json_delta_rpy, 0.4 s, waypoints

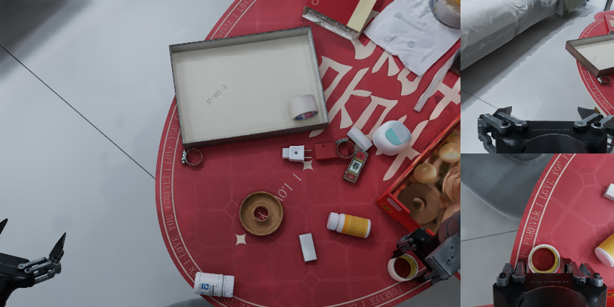R 220 -318 20, -16 20 -97, 80 60 0, 47. L 299 330 129, 77 -22 -59, -25 -97 3, 104. Camera 163 4 1101, 25 -1 -97, -2 -100 0

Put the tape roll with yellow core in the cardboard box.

{"right": {"position": {"x": 0.4, "y": 0.2, "z": 14.3}, "rotation": {"roll": 0.0, "pitch": 0.0, "yaw": -0.1}, "grip": 0.03}}
